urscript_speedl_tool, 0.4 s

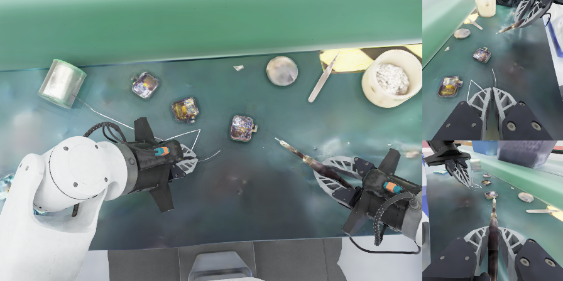R 191 777 82, -67 59 45, 56 0 83, 17. L -35 787 105, 60 78 19, 30 0 -95, 1. Camera 812, 0 99 17, 100 0 0

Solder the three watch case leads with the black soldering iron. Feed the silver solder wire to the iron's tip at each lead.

speedl(in_tool([-0.017, -0.003, 0.007, 0.00, 0.00, 0.00]), a=5) # right
rq_move(255) # right
speedl(in_tool([-0.007, 0.000, 0.005, 0.00, 0.00, 0.00]), a=5) # left
rq_move(255) # left
